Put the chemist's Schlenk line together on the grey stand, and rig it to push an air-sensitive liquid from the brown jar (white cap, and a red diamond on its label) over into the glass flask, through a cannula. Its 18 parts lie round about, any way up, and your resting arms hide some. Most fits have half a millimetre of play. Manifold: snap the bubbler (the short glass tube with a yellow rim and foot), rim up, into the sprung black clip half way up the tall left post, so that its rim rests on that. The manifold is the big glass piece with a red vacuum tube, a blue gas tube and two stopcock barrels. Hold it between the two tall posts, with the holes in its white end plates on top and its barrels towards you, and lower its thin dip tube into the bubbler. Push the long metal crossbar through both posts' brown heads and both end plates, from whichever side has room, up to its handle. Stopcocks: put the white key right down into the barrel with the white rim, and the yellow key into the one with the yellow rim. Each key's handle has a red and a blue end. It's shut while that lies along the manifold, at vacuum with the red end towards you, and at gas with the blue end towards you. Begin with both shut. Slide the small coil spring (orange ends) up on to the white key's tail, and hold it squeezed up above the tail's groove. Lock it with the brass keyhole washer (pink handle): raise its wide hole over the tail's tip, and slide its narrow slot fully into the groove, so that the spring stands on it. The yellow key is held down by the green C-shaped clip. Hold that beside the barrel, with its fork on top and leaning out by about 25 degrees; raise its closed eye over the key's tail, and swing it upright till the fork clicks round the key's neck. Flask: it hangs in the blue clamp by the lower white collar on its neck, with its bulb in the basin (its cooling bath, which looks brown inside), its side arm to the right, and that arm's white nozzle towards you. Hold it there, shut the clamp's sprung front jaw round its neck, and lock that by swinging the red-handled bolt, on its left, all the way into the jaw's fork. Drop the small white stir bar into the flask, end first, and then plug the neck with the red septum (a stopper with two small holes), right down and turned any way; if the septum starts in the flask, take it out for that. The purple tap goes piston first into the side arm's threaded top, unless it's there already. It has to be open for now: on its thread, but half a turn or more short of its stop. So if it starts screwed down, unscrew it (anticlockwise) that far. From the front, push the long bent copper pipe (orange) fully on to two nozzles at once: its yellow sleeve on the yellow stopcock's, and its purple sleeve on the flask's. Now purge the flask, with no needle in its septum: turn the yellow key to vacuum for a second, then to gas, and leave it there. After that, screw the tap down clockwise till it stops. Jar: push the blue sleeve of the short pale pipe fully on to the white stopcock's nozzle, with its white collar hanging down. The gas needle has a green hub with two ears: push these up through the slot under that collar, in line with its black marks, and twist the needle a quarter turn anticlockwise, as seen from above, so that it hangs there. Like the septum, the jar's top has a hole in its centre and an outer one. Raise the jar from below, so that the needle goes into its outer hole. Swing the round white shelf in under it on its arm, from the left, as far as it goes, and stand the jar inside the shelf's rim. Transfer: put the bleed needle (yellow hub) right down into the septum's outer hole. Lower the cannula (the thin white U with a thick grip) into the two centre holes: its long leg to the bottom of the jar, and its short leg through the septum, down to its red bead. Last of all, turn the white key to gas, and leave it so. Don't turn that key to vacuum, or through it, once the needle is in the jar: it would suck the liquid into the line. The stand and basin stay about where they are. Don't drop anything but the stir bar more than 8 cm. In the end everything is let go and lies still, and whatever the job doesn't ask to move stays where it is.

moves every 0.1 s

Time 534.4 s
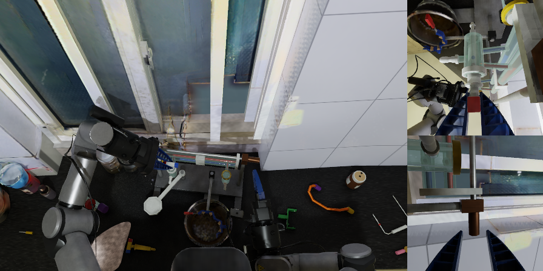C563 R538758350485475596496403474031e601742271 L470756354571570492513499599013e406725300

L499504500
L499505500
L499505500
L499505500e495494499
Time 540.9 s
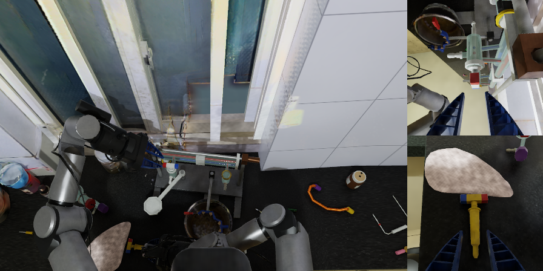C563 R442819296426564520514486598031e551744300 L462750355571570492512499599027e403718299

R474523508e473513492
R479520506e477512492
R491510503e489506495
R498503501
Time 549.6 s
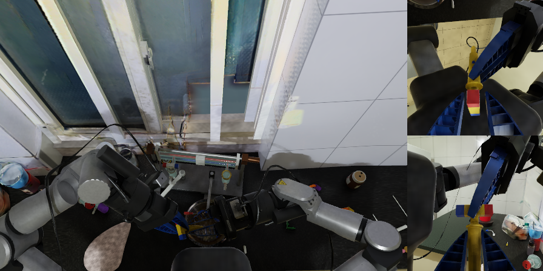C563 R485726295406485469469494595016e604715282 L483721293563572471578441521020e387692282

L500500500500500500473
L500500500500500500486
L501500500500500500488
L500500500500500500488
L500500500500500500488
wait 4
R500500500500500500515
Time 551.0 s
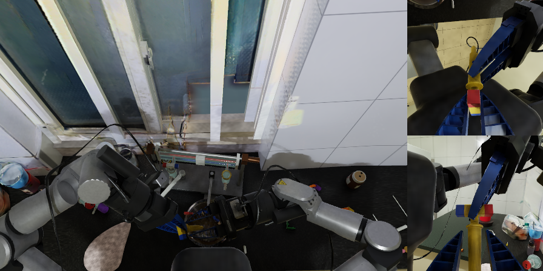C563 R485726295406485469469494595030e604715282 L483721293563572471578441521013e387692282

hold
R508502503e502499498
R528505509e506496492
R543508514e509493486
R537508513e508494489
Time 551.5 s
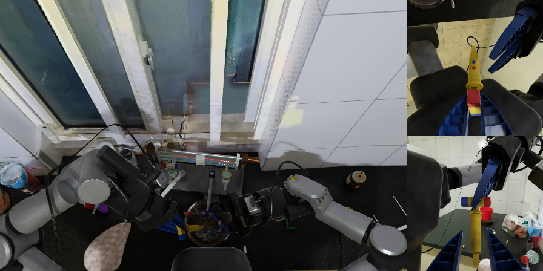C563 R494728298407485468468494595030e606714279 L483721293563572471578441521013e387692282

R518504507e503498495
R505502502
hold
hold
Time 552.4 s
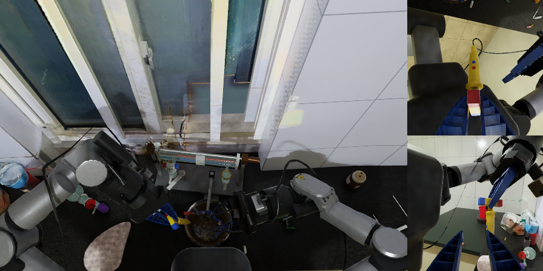C563 R499729300406485469469494595030e607713278 L476724300561572467576458549013e387692283

L497501504498498501490
hold
hold
hold
L503499505499498500490e502500502
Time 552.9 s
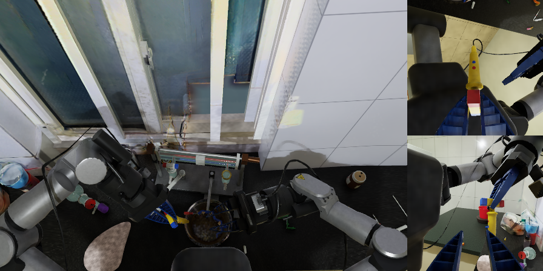C563 R499729300406485469469494595030e607713278 L476724301561572467576459551013e388692284

L511499515497494501490e509500510
L522500529495489503490e520501520
L532502540492484505490e531501527
L541506547490480507490e541499530
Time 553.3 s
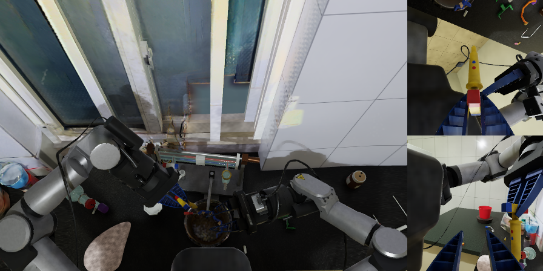C563 R499729300406485469469494595030e607713278 L485725315563573472566469569013e397692292

L546510550489478510490e549497530
L549514549490476512490e556496527
L550517546491475512490e558496522
L546518541493476512490e558495515
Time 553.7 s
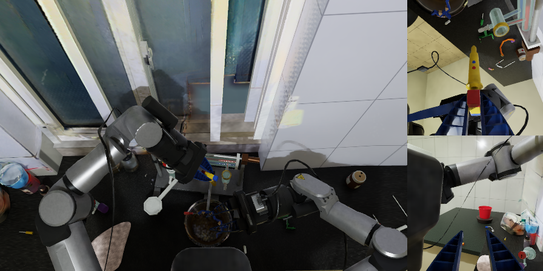C563 R499729300406485469469494595030e607713278 L502730334559578481543489590013e416691302

L540518536495477512490e555495509
L533515529498480511490e548495504
L524512520499485508490e536497501
L514506512500491504490e521498500
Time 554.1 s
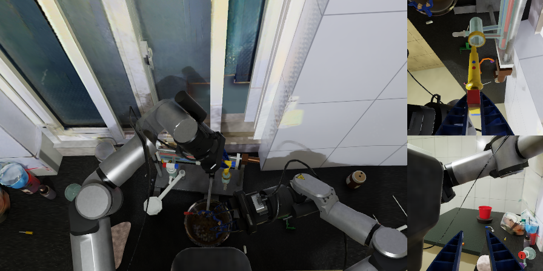C563 R499729300406485469469494595030e607713278 L516737347551586493515499599013e436689306

L505502505501497502490e508499500
hold
hold
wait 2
L500508501e499504501
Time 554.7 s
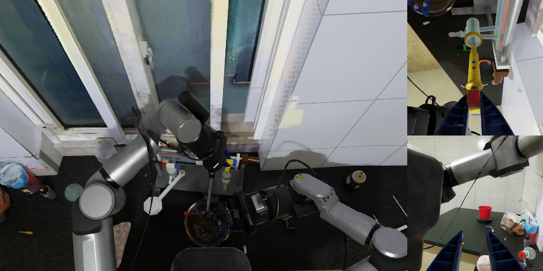C563 R499729300406485469469494595030e607713278 L516738348550587495513499599013e437690306

L500523501e494511504
L498529500e493514504
L497517499e496508502
L498504500
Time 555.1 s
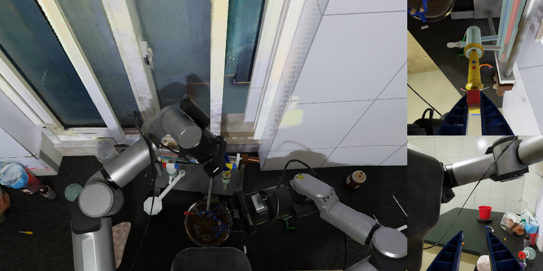C563 R499729300406485469469494595030e607713278 L516745347549587494514499599013e435693307

hold
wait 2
L499513502e499506501
L500535502e495516504
L498543500e495518504
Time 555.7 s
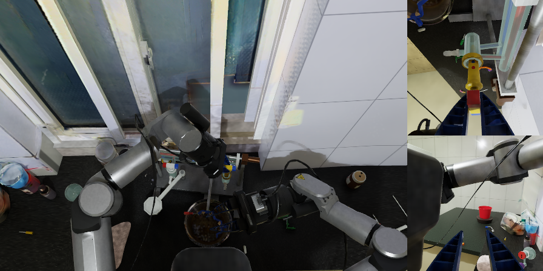C563 R499729300406485469469494595030e607713278 L516753348550587495513498599013e434696307

L498525498e497510502
L499507499
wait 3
L499502500
L499504500
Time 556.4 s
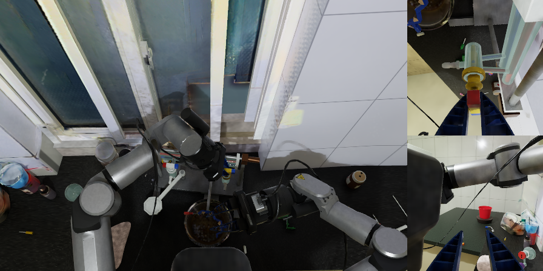C563 R499729300406485469469494595030e607713278 L516757348550587495513499599013e433698308

L500505500
L500505500
L499504499
L499504500
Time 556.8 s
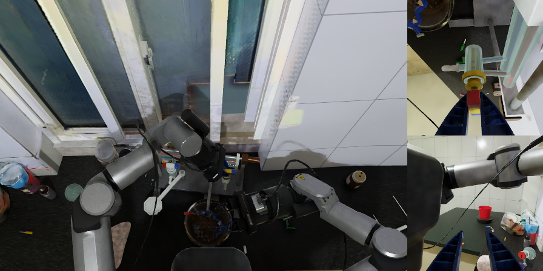C563 R499729300406485469469494595030e607713278 L516758348550587495513499599013e433699308

L499504500
L500505500
L500505500
L499504500
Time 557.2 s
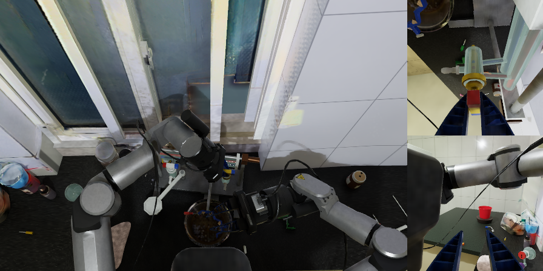C563 R499729300406485469469494595030e607713278 L516759348550587495513499599013e433699308

L500505500
L500506500
L500500500
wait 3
L500501500500500500515
L500501500500500500515
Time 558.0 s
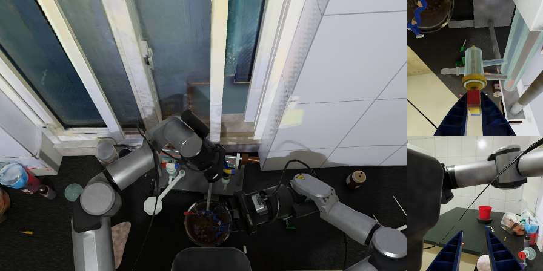C563 R499729300406485469469494595030e607713278 L516760348550587495513499599020e433699308

L500500500500500500511
hold
hold
hold
L494490501e496495499
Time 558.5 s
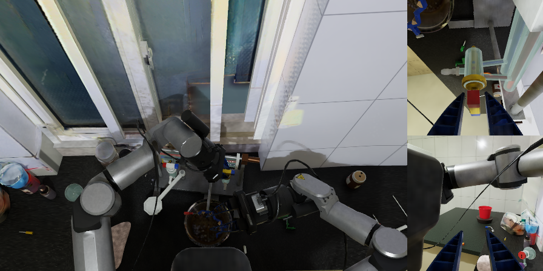C563 R499729300406485469469494595030e607713278 L516759348549587494513499599026e433699308

L484471503e490486497
L481464504e488483496
L491478503e493490497
L498494501
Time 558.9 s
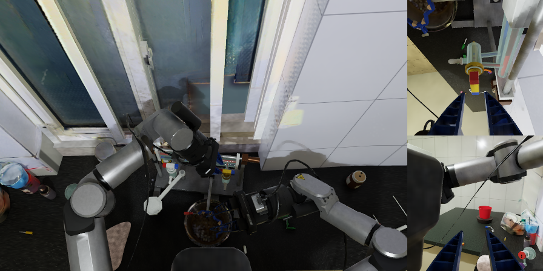C563 R499729300406485469469494595030e607713278 L511750348550587495513499599026e430695307

hold
hold
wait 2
L500500498500501499500e498501500
L498500496500503497500e493506501
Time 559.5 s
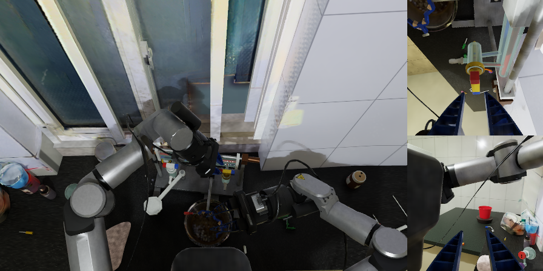C563 R499729300406485469469494595030e607713277 L511750348550586494515498599026e429696307

L495500494500506494500e485512501
L491499491500509491500e478518500
L487497490502511488500e472522499
L482495491504512486500e466526496
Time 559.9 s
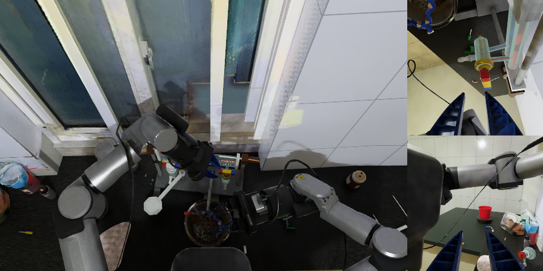C563 R499729300406485469469494595030e607713277 L507749344561579488529492595026e419703306

L476494493506512485500e462528492
L470492494510511484500e459529487
L463491496513510484500e456529481
L457490498516509486500e456527477
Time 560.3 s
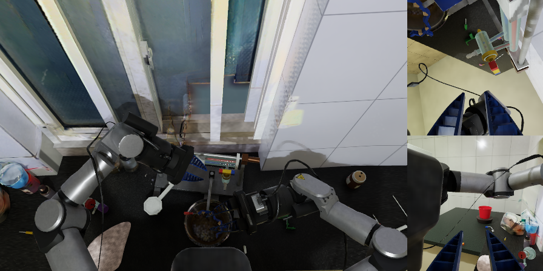C563 R499729300406485469469494595030e607713277 L494745341574566489541467585026e403714299

L452492498519508489500e457524472
L449493497522507492500e458520467
L447495495523506495500e461515464
L449497493523506499500e465510463
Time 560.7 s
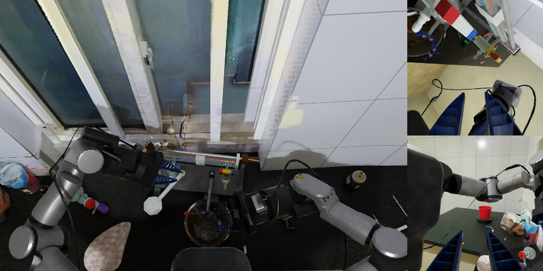C563 R499729300406485469469494595030e607713277 L474742338579561501547438563026e388721286

L451499492523505503500e469505464
L456499490522505505500e474501466
L462500489519506506500e478498469
L468502490516506507500e483495474
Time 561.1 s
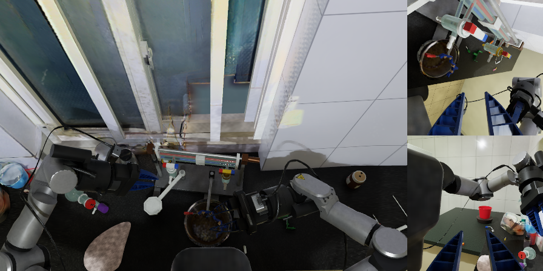C563 R499729300406485469469494595030e607713277 L458741334576564512556427539026e379722273

L475502491513504507500e487495479
L482501492509503506500e491495484
L489501495505502504500e495496491
L495501499e498498497
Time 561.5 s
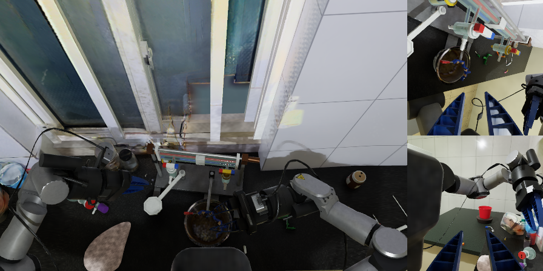C563 R499729300406485469469494595030e607713277 L451742331571568517564427526026e375720267

hold
hold
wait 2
L499502500e500501499
L496509500501501501500e499504497
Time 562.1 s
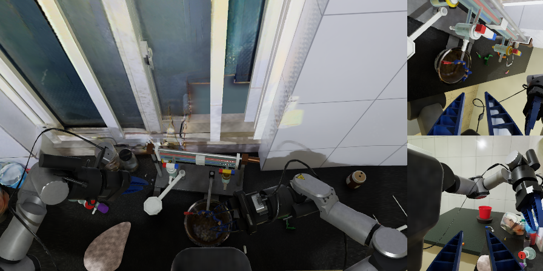C563 R499729300406485469469494595030e607713277 L450743331570569518564428525026e375721266

L492517499502502502500e499509494
L489526498502502503500e499515491
L485534496503503503500e498519487
L481542494504503504500e498522481
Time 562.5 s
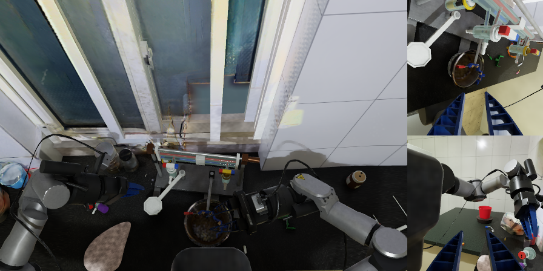C563 R499729300406485469469494595030e607713277 L444755330567572518569430519026e374726261

L476548490503503505500e498524476
L471552486503503506500e498524471
L466555481503503508500e499524465
L462557474503503509500e500522460
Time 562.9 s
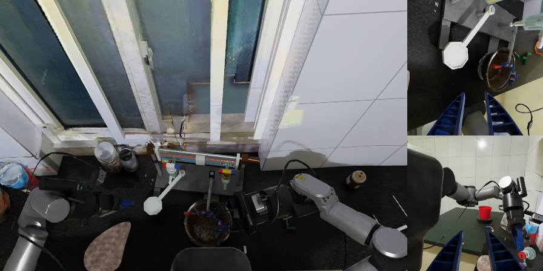C563 R499729300406485469469494595030e607713277 L431777323560578519578438510026e374735249

L458558467502503510500e502519454
L453558459501502511500e503515450
L450555452500503513500e506510447
L447551444498503514500e508504446
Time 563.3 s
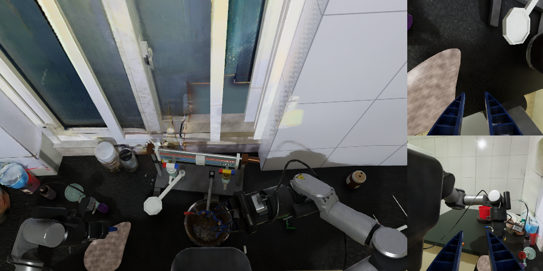C563 R499729300406485469469494595030e607713277 L415797308547586518587451504026e376741232

L446545437497503515500e510499445
L445538430495504515500e512493446
L446530426493505515500e514488449
L447521424492505515500e515484453
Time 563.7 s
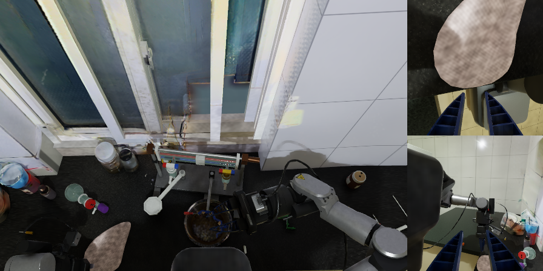C563 R499729300406485469469494595030e607713277 L390815276525597507597475498026e383738209

L452513424491505515500e516481457
L456506426490504514500e516479462
L462500432490504512500e515479468
L468495441491504510500e514481475
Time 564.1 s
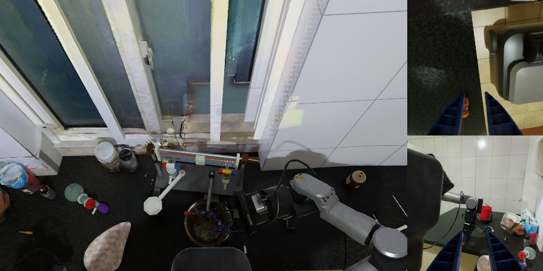C563 R499729300406485469469494595030e607713277 L373817247506599492599493492026e389730194

L475493452492504507500e512484481
L482493464494502505500e509488487
L490495479496501504500e505492492
L497498492e502497497
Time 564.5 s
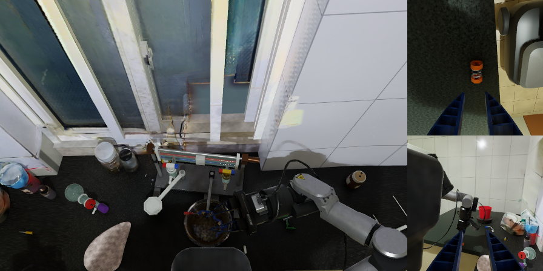C563 R499729300406485469469494595030e607713277 L367814234499599484599499489026e393725189

hold
hold
hold
hold
L500500500500499499511
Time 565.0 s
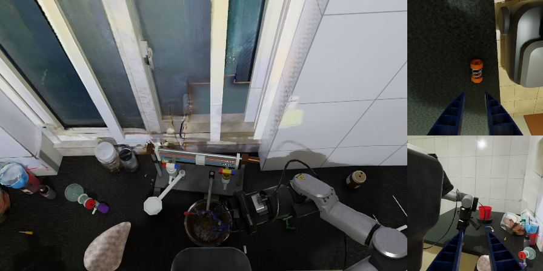C563 R499729300406485469469494595030e607713277 L368814234499599483599499489028e393725189

L500500500500500499511
L499500501500500500506
hold
hold
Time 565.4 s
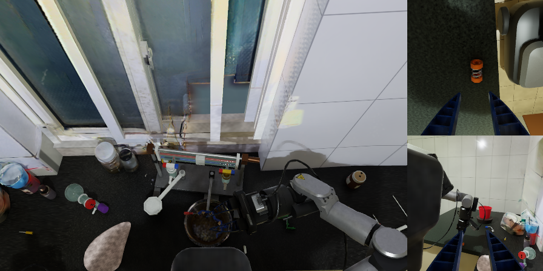C563 R499729300406485469469494595030e607713277 L367814234500599483599499490036e393725189

hold
L500513498501501500500e504505498
L502536494503502501500e509516496
L506542491502502500500e511519496
L506523494e506511499
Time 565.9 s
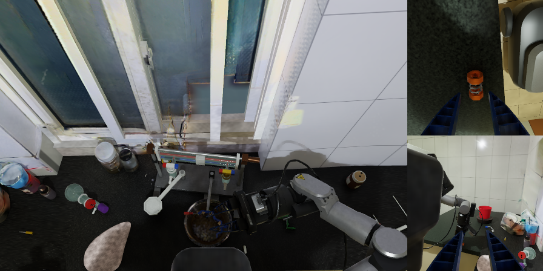C563 R499729300406485469469494595030e607713277 L368825232498599486599500486036e395730189

L502506500
hold
hold
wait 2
L501503499
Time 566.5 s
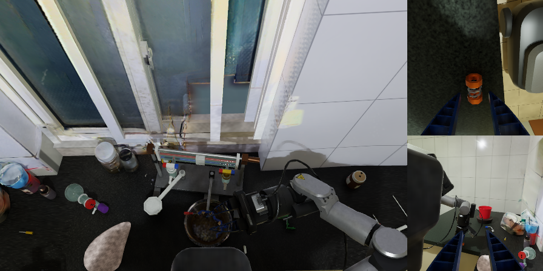C563 R499729300406485469469494595030e607713277 L368826232498599486599500486036e396731189

L500506498
L500507498
L500506498
L500504499
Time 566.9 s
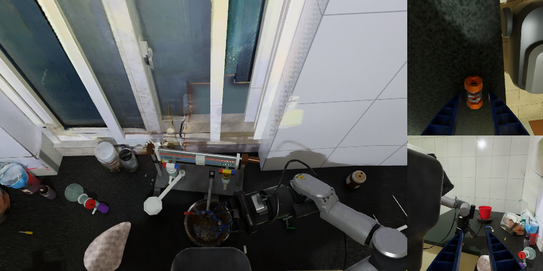C563 R499729300406485469469494595030e607713277 L368829231498599486599500487036e396732189

L500501500
L501500501499500500463
L501500501499500500463
L500500501500500500478
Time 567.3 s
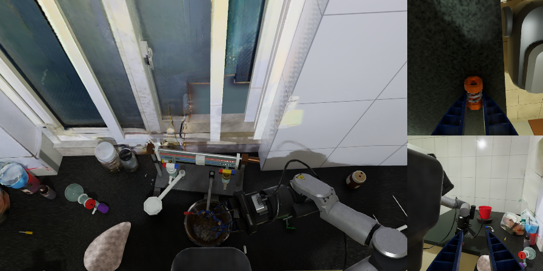C563 R499729300406485469469494595030e607713277 L368829231498599485599500487019e396732189

L500500500500500500482
L500500500500500500482
L500500500500500500482
L500486500
L500471500
L498468500
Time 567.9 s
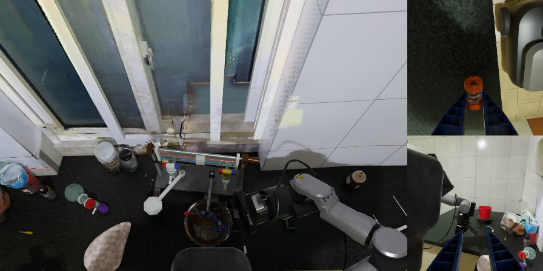C563 R499729300406485469469494595030e607713277 L369822231499599486599499487019e396729188

L498472500
L498484500
L497494500
hold
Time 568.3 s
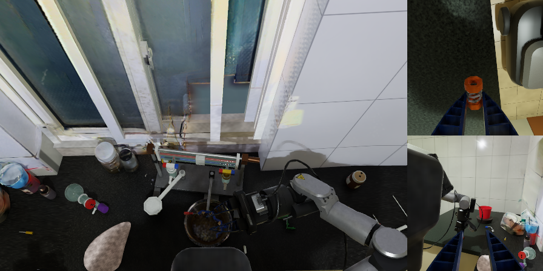C563 R499729300406485469469494595030e607713277 L368817232499599486599500487019e395726187

hold
L500502511502501501490e497502503
L504508542509505501490e490508512
L512513582518509501490e482515523
L523510613525512501490e475519535
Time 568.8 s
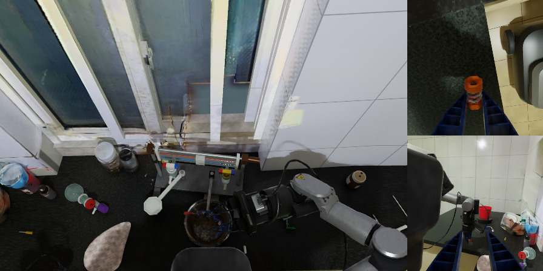C563 R499729300406485469469494595030e607713277 L370820255495600504598506480019e390729194

L538501630530514499490e473519543
L551487631531516496490e474516548
L559475618529516495490e477511548
L559467598526514494490e482506544
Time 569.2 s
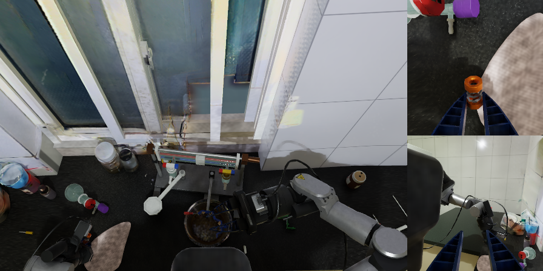C563 R499729300406485469469494595030e607713277 L388814307504588547592515465019e380735211

L551469570520512494490e487502534
L532480539512507497490e493500521
L513492514504503499490e497500509
L504499502
